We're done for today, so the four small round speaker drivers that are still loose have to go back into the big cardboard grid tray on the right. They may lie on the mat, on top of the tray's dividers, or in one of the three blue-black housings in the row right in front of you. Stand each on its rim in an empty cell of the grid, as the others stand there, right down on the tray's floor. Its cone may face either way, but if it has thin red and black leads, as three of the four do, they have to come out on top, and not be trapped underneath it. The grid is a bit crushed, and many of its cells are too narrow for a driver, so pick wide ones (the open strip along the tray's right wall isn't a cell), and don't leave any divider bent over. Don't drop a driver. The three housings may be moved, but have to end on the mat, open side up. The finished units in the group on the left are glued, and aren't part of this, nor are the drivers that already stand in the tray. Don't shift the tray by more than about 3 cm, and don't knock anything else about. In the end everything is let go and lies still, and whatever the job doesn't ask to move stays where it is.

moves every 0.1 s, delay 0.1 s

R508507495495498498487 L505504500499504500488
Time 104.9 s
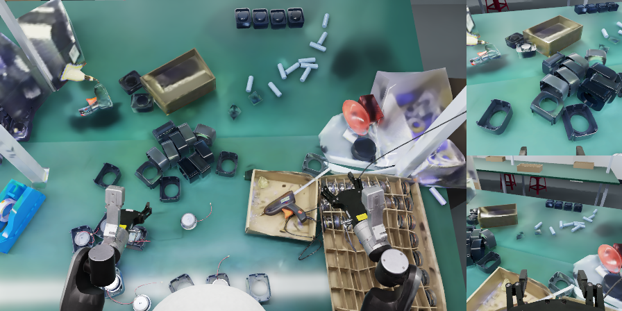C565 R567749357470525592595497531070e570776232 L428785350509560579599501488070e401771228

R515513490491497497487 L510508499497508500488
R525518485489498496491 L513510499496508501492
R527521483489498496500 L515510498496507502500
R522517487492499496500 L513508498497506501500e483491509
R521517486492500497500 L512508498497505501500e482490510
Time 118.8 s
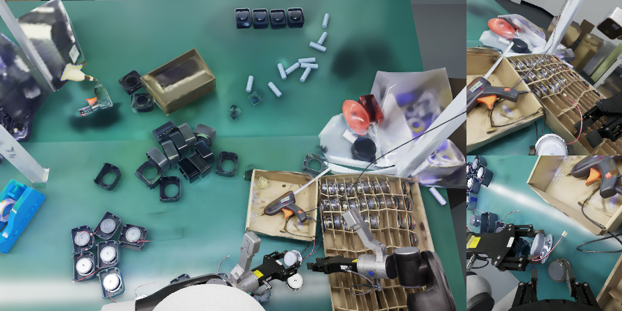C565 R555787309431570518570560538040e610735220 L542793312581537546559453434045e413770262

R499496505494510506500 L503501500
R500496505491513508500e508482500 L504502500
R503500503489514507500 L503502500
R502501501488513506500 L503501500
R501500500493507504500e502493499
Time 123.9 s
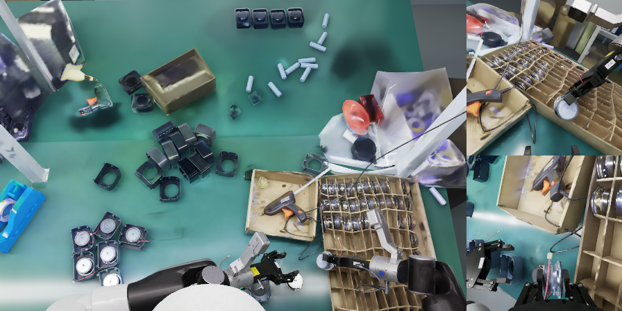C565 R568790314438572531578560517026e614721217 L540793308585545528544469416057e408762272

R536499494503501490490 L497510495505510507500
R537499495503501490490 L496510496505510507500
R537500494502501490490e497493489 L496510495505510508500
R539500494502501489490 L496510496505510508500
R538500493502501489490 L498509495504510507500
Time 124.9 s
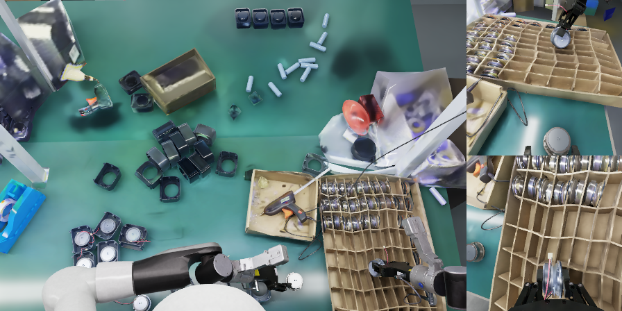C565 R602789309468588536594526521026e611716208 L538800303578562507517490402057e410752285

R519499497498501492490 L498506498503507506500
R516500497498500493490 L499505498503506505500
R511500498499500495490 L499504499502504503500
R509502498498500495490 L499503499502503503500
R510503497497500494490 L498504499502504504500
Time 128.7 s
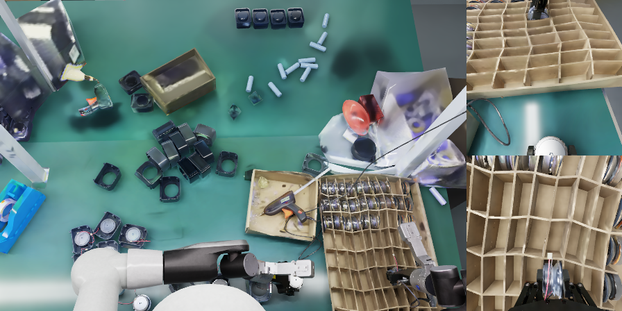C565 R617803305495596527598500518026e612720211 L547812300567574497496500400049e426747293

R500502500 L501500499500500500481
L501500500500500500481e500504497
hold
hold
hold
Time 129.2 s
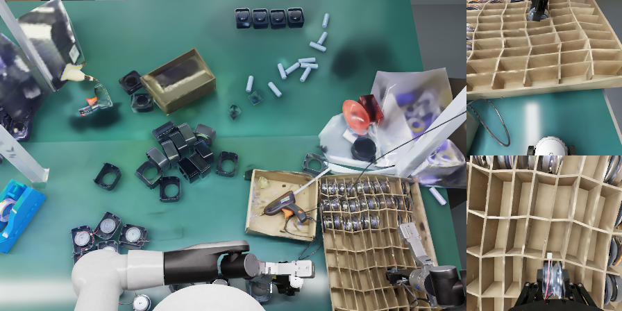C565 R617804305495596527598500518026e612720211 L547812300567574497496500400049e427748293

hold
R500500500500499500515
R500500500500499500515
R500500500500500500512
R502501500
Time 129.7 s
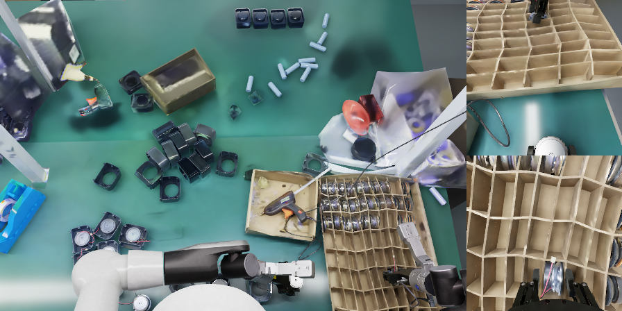C565 R616803305494596527598500519037e612720211 L547812300567574497496500400049e427748293

hold
hold
hold
R500493500 L500494500
R500486500 L500488500
R499477501 L501482502500500496490
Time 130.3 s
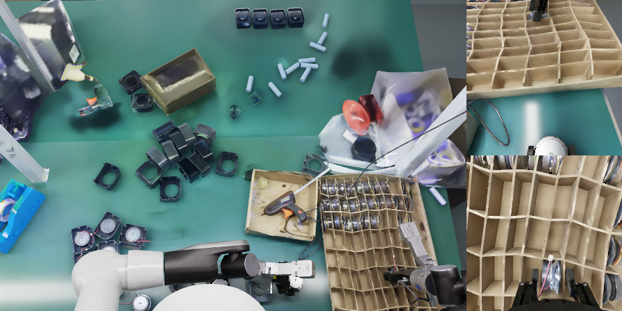C565 R617803305495596527598500518039e612720211 L547812300567574497496500400049e427748293

R500472500 L501481505500499492490
R490475501504500505500 L500483507499499490490
R481481502508501509500 L501483506499499488490
R472487502509502513500 L502484507499498487490
R466488504509502515500 L502484507499498487490
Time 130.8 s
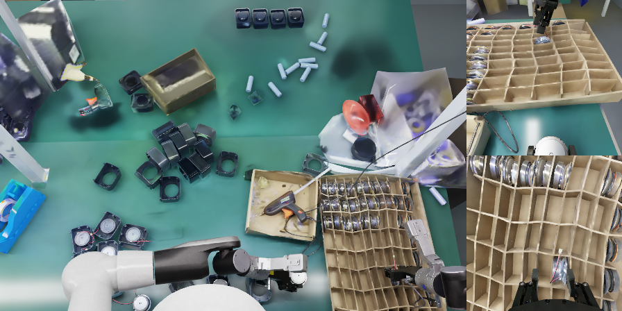C565 R612791305487594533598508518039e610720207 L548803302578563498497500400049e421748291

R477493503506502510500 L501490505499499492490
R477494502505502510500 L502491505499499493490
R469493503505503513500 L504488506499499490490
R471493503504502511500e495502492 L502490507499499492490
R471493502503502511500e497499494 L502491507499499492490
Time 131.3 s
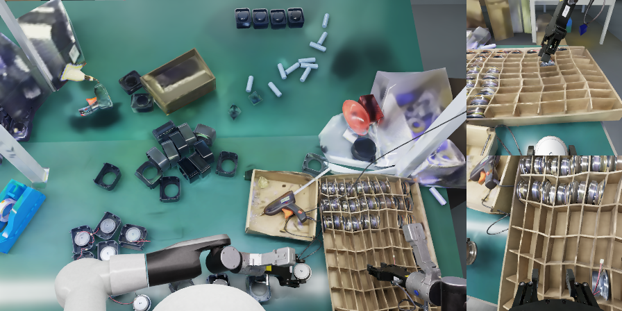C565 R599788307470586542595526516039e606725201 L550797304587550498498499400049e417750289

R467494500502503513500 L504488507499499490490
R469495500501503512500 L502491506499498491490
R469493501500503513500e497501496 L503491506499498491490
R466491501500503514500e499496497 L504490506499499490490
R472495499499502511500 L503491506500499491490
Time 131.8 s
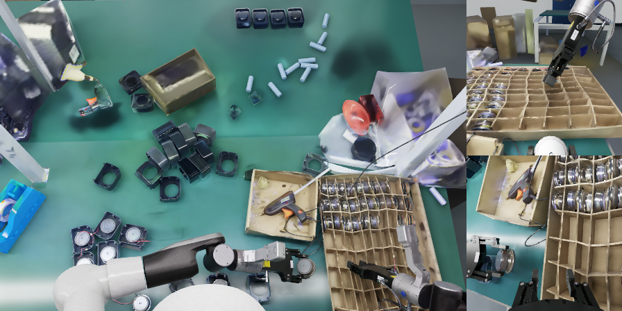C565 R583784308454576547588546512039e604727199 L551792306593536499500497400049e415753286

R475495499498502510500 L502492505500499492490e500510491
R478494499497503510500e502493500 L502493504499499492490
R480494500498502509500e505486501 L502494504499498493490
R485498498497501506500 L503494503499499494490
R491499498498501504500 L502495502500499496490
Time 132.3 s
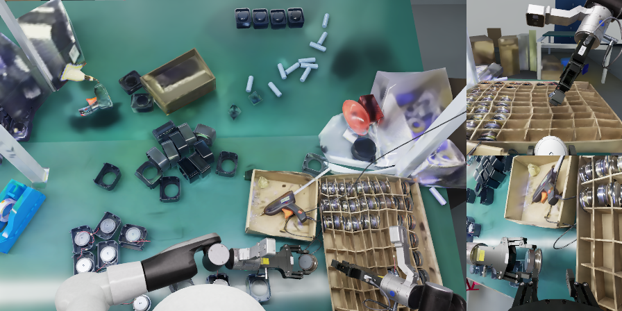C565 R571780307442567546577563505039e604725199 L552789309598522500501496400049e416757283

R491499499498501504500 L502496502500499496490
R491498499498501505500e505489503 L502495501500499495490
R491497499498501506500e505488503 L501496501499500495490
R493499498497501505500 L501496501499500495490
R495499499497501504500 L501496502500499496490
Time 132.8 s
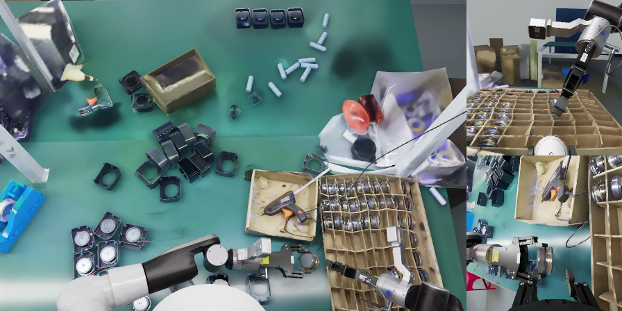C565 R566779307438564545572569502039e606722200 L553788309599516501502496400049e416758281

R494499499498501504500 L502495501500499496490
R494499499498501504500 L502495501500499496490
R497500500 L501497501
L501498500
L501497500
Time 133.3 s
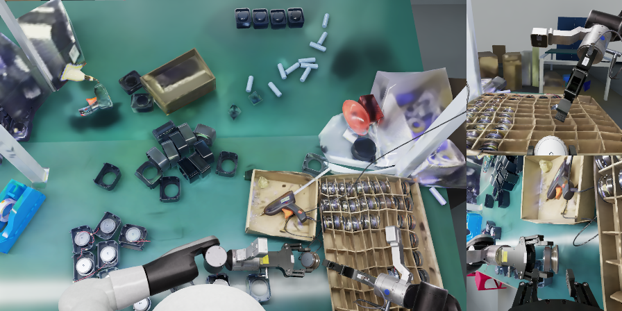C565 R564778307434561544567574498039e606721200 L553787310599510502503495400049e417760280

L501497500
L500497500
L500498500
hold
hold
hold
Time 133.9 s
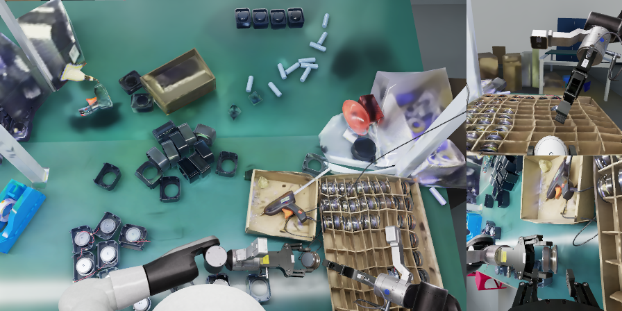C565 R564778307434561544567574498039e606721201 L553787310600510502503495400049e417760280

R495503503
R490506507
R487508508
R487507507
R489506506
R491505505
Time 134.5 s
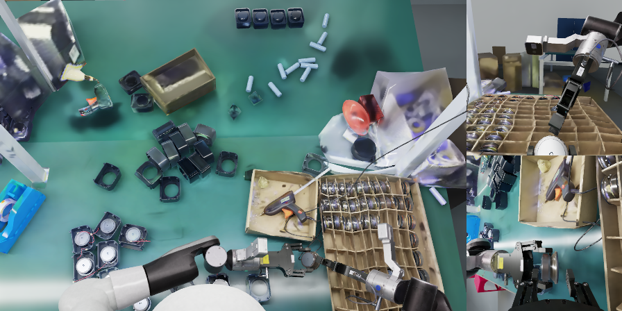C565 R560782310435561544567574497039e608721204 L553787310600510502503495400049e417760280

R492504504
R494503503
R494503503
R496501502
R496501502
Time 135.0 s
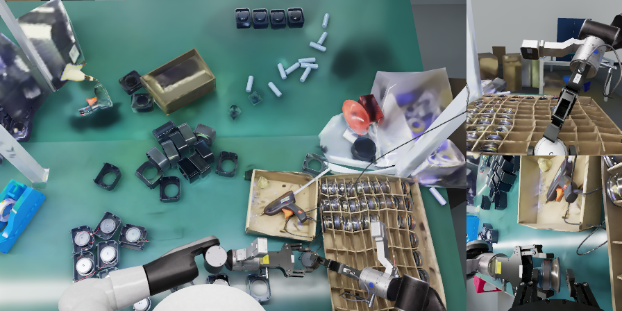C565 R557784311435561544567574497039e610721207 L553787310600510502503495400049e417760280

R495502503
R496502502
R498500501500500500471
R499499501501500500471
R499499501501500500480e498505499
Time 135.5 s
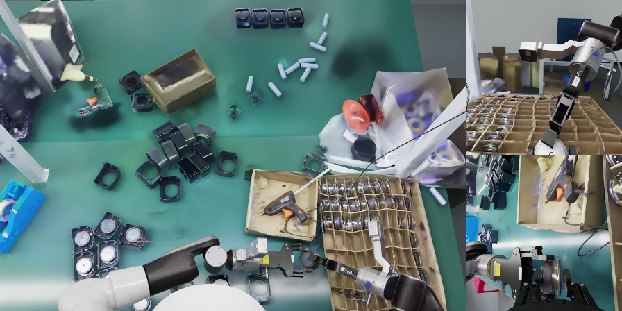C565 R556785312434561544567574497028e610721208 L553787310600510502503495400049e417760280

R500500501500500500485
R500499501500500500485
R500500500500500500485
hold
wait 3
L501500499500501500514
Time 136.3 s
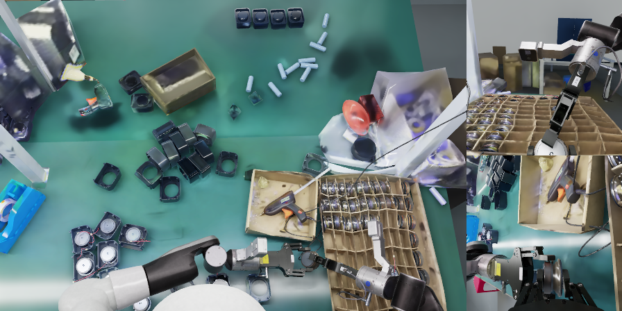C565 R556785312434561544567574498026e610722208 L553787310600510502503495400049e417760280

L501500499500501500509
L501499500500500500507
hold
hold
hold
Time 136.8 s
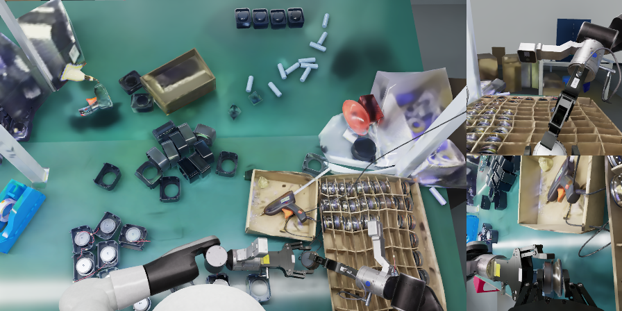C565 R556785312434561544567574498026e610722208 L554786310600509502502496400058e417759280

R502502500 L495497501
R504504500 L491492501
R507504502500500498490 L482492500501502502500
R508503503500500496490 L475495498503504504500
R510502505501500495490 L467499498505506506500
R511502506501499494490 L463502496506507508500
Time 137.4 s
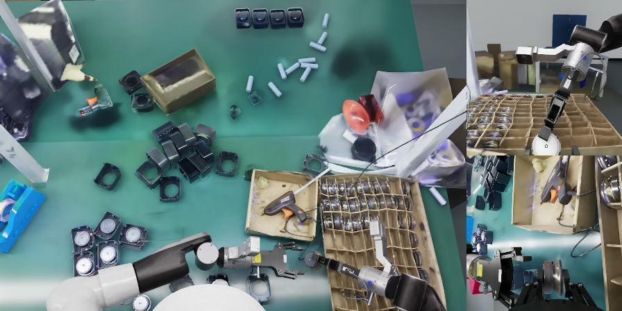C565 R558787313436563544569572497026e610722208 L547784309599512499499497400058e411757281

R508501504500499495490 L474503498504504506500
R508499505500500495490 L475503497504504505500
R510499506500500495490 L469504492504506506500
R508499505501499495490 L468504497504505507500
R509500505501499494490 L469505496505505507500
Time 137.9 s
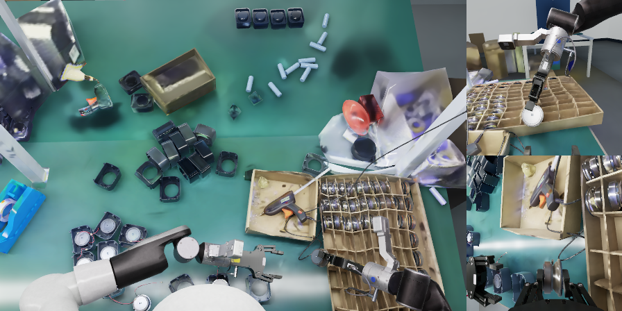C565 R564788315443569544576565498026e611722210 L531785306596524489488504401058e398749281

R510500506500500494490 L466505494505506507500e479488493
R509499506500499494490 L465506495505506508500e479489492
R510499506501499494490 L466505496505506507500
R511499507501500494490 L465505495505506507500
R511499507500500494490 L463506495505506508500
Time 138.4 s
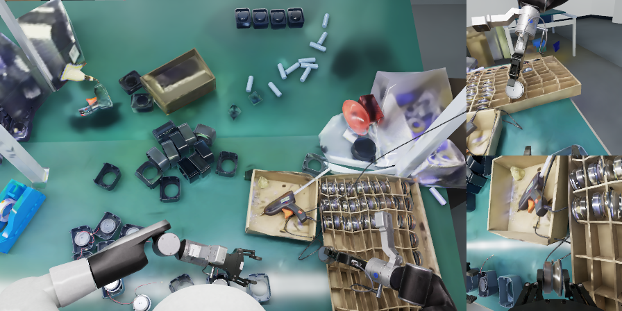C565 R569789317450574544582557498026e612721212 L514788302591537481476509403058e388742278

R511499507500499494490 L463506494505506508500
R511499507501499493490 L463506494505506508500
R512499507501500493490 L462506494505506508500
R506498505501500496490 L476503497503503505500
R505498505500499496490 L477503497503503505500
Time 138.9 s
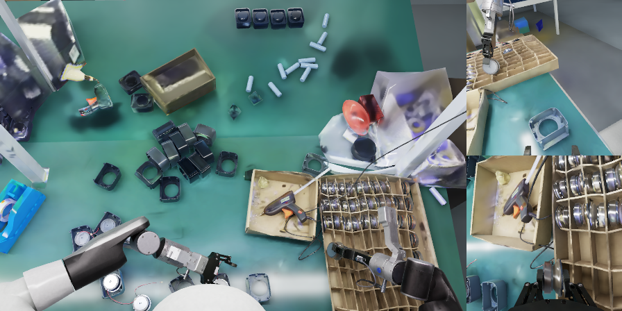C565 R575789320458579545588547498026e613720214 L497791299583551476465513407058e379734274

R508499506500499495490 L470505493504506507500
R511498507501499494490 L463506494505506509500
R508499505501500496490 L477503497503503505500
R507498505500500496490 L477503496503504505500e491495489
R509499506500499494490 L469505493504506507500
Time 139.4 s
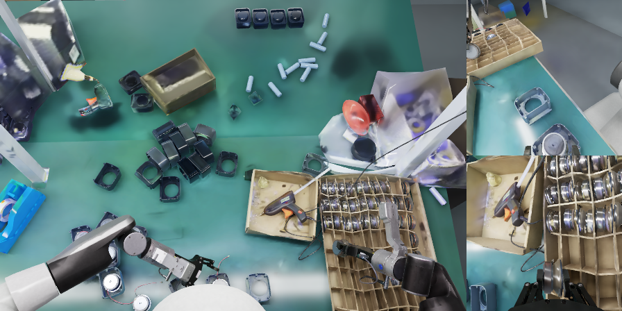C565 R578789322464582544591540499026e614719216 L483793296574561472456514411058e374729270

R511498507501499493490 L464505494505506508500
R506498505501500496490 L477503496503503505500
R506499505500500496490 L477503496503503505500
R509499506500499494490 L470505494504506507500
R511498507500499493490 L464506494505506509500
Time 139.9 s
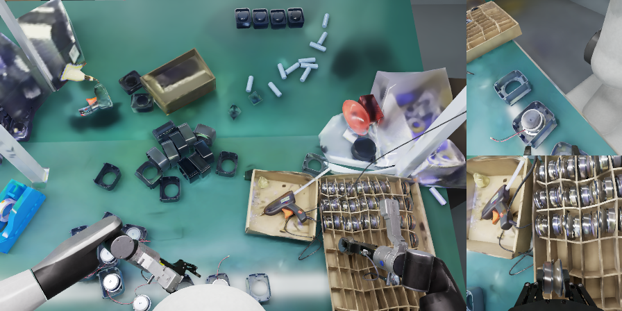C565 R583789324472585544595532499026e614719218 L469795293564571470446513417058e369725265

R511498507500499493490 L464505493505506509500
R510499507500499493490 L463505493505507509500
R510499507501499493490 L466504494504506508500
R510499506500499493490 L467504494504506508500
R510500506500499493490 L466505493505507509500
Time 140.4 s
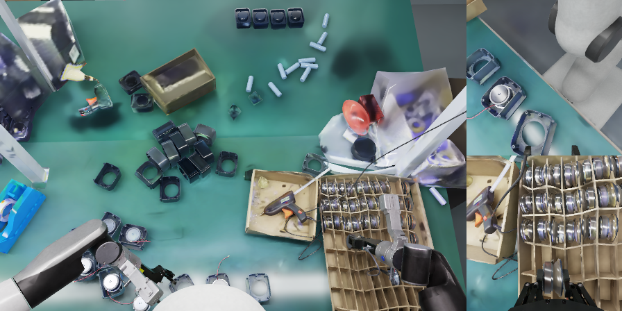C565 R588789327481588544598521500026e615717221 L453798290550581470436511424058e365720259

R508500506500499494490 L471504494504506508500
R508500505500499494490 L476503495504506507500
R507500504500499494490 L479503496504506507500
R505501503499499495490 L482502496503505506500
R504501503499499496490 L485501497503504505500e498490497
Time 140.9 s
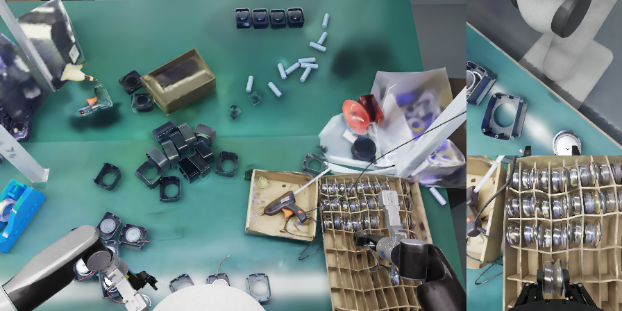C565 R593790329491590543600510501026e616716224 L438800287533590471426506433058e363716254

R502500502 L490501498502502503500e498490499
R502501501500500497490 L492500500502502504500
R502502501500499497490 L492500500503503504500
R500502501500499497490 L493501499502504504500
R500502501499499497490 L492501498502503504500
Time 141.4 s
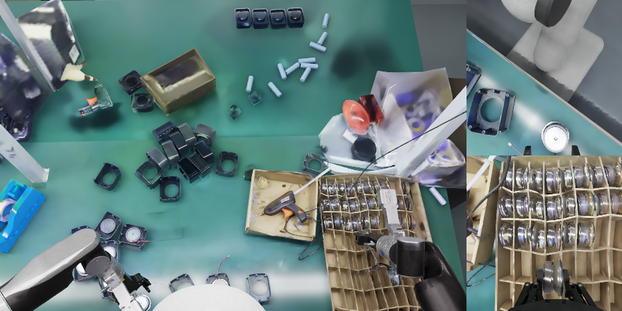C565 R595790330496590543600504502026e617715226 L433800286525593473423503437058e362713253

R500501502499499497490 L493501498502503504500
R500501502 L493501498502503503500
R500502501500499498490 L495500499502502502500
L498500499e500494502
Le501494504
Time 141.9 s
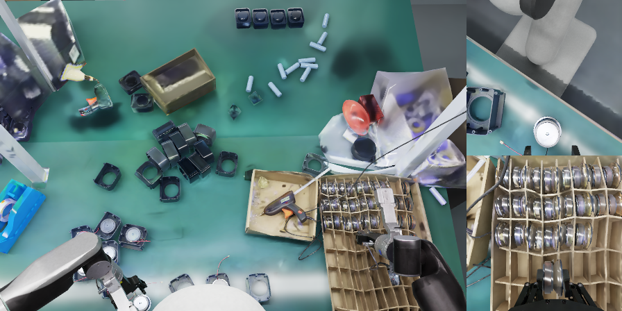C565 R595791330499591542600500502026e617715228 L430801285519595475420501440058e362712252

hold
hold
hold
hold
hold
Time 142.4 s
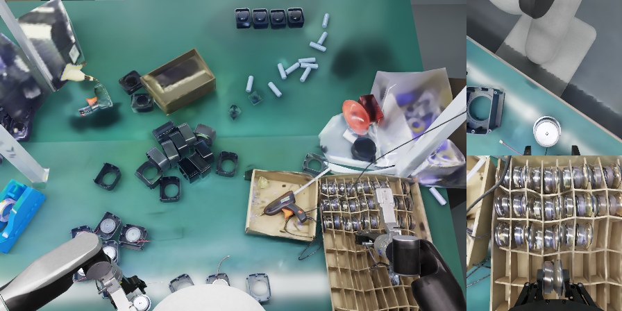C565 R595791330499591542600500503026e617714228 L430801285519595475420501440058e362711253

hold
hold
hold
R499503499 L502503501
R498506498 L504506501
R499508498 L503509500
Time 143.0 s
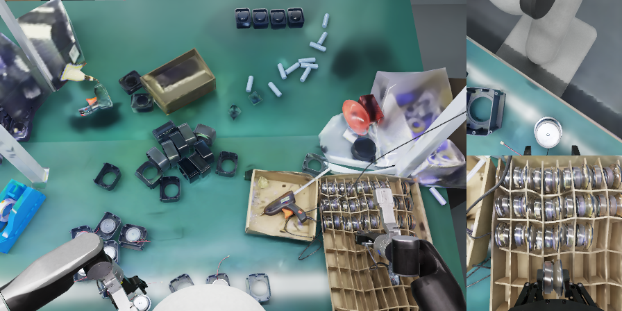C565 R595792330499591542600500503026e617714228 L431801286519595476420501440058e362711253

R500507499 L503510499
R500506499 L503513497
R501506500 L503516496e503500510
R502506500 L502515495e503499510
R503507500 L500512497
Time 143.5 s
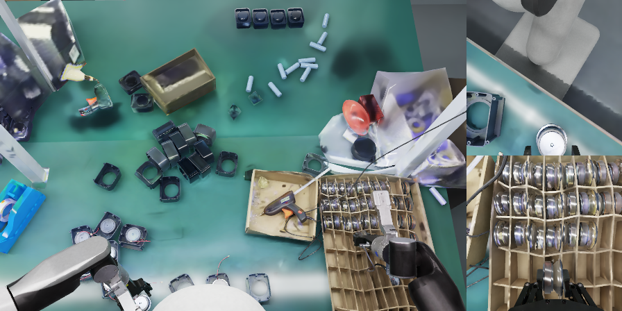C565 R594795330499591542600500503026e617714228 L433807284520595475420501440058e363712257

R502508499 L500511498
R501508499 L500510497
R501510499 L500508497
R501511499 L500507498
R500508499 L500505499
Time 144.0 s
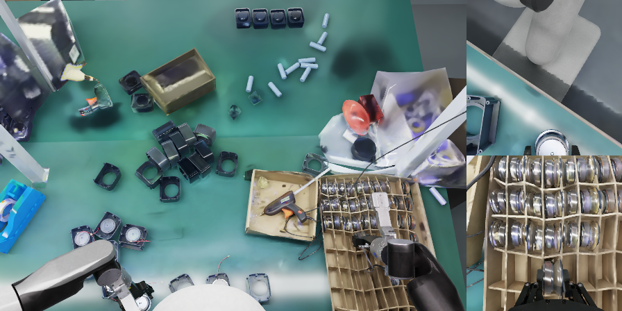C565 R595798330499590543600500503026e617714229 L434811284519595476420501440058e364713258

R500506499 L499503499
R500507500 L499503499e502496505
R500508499 L499503499e502495506
R500506499 L499501501
R500506499 L499500502500500501472
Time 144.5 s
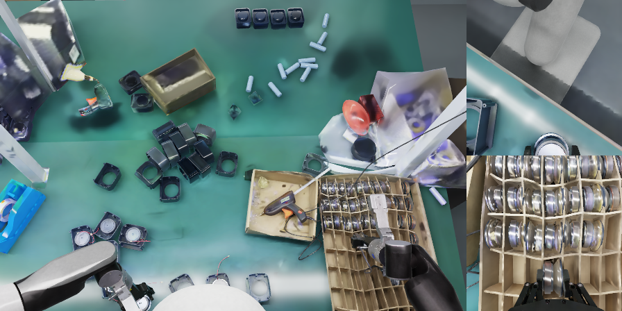C565 R595801330499590543600499503026e617713231 L434813283519595475420501440058e365712260

R500507499e500504501 L499500501500500501472
R500506499e500504500 L499500501500500500481
L499500501500500500485
L499500500500500500485
L499500500500500500485
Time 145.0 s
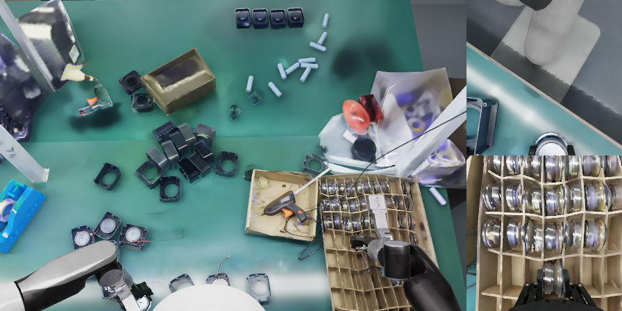C565 R595803330499591542600499503026e617714232 L434813283519595475420500440045e365712261

hold
hold
hold
R500501499
hold
R500501498
R500501498
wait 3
R500501499499500500515
R500501499499500500515
R501501499500500500512
R504501499
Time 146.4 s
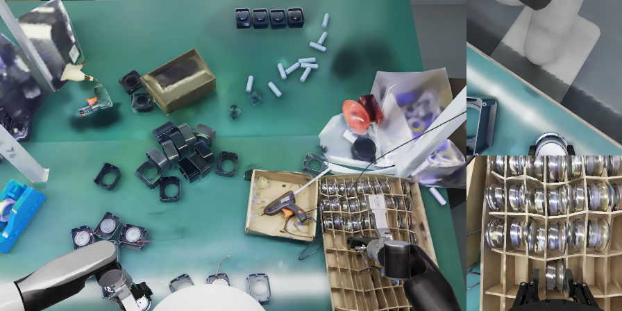C565 R594803330498591542600501503037e617714232 L434813283519595475420500440045e365712260

R504501499
R504502499
R504502500
R504495499 L501493499
R504488499 L502485498
R502477501 L508474496
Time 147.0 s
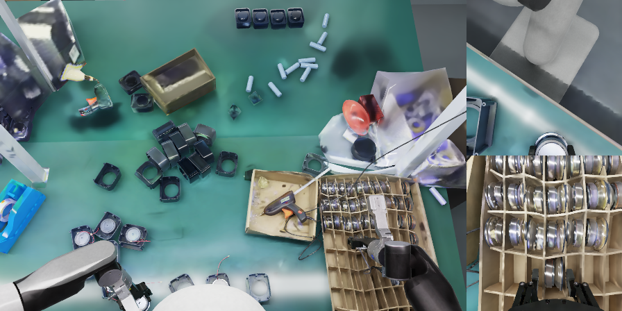C565 R594802329498591541600500503038e617714231 L434811283518595475420500441045e365711260

R500468505 L512466495
R494472505502499502500 L517470505500504494490
R487478505502498503500 L520478516499508490490
R480484502501497505500 L524485522502511489490
R476487502501496506500 L530488522506514489490
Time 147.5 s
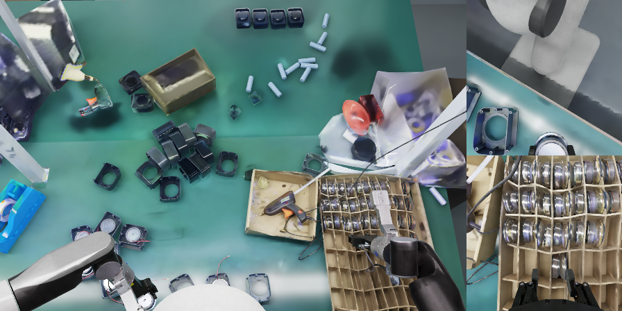C565 R590792329494591541600504505039e617716228 L441799285525593472416507447045e365708260

R485492502501497504500 L520494513504509493490e507493516
R483494502500497504500 L521496512505508495490e509493518
R476495501500496505500 L527496514507511493490
R479495501500496504500 L525496512506510494490
R479496501500496505500 L525498511506509495490
